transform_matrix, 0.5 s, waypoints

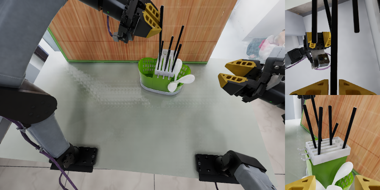R 266 -226 278, 62 78 -12, 79 -60 12, 34. L 338 -18 358, -12 -90 -42, 95 -23 23, 6. Camera 58 -1 551, 41 5 -91, 6 -100 -3
right matrix: -0.025 0.788 0.615 0.266 0.166 -0.604 0.780 -0.226 0.986 0.122 -0.116 0.278; gripper: 0.034
left matrix: 0.300 0.947 -0.116 0.338 0.367 -0.227 -0.902 -0.018 -0.881 0.228 -0.416 0.358; gripper: 0.006

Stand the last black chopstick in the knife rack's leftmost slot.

right matrix: -0.028 0.788 0.615 0.266 0.167 -0.603 0.780 -0.226 0.985 0.124 -0.115 0.277
left matrix: 0.292 0.948 -0.129 0.339 0.367 -0.236 -0.900 -0.018 -0.883 0.215 -0.417 0.351; gripper: 0.000
